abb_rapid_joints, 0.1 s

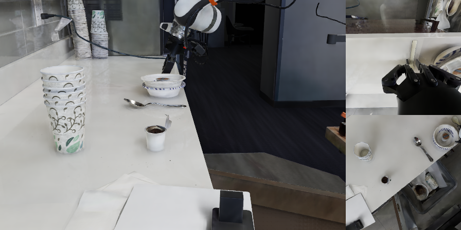R joints -33 52 -5 -70 25 138 -53, 689 -461 23, 37 0 -93, 0 100 0, 30. Camera 688 850 324, -3 -95 -32, -100 3 0
MoveAbsJ [-33.0,52.1,-4.8,-70.5,25.4,138.1,-52.6], vmax, fine, tool0;
g_MoveTo 30.5;

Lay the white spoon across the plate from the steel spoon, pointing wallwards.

MoveAbsJ [-33.2,44.2,-5.5,-77.4,25.5,136.9,-53.5], vmax, fine, tool0;
g_MoveTo 29.6;
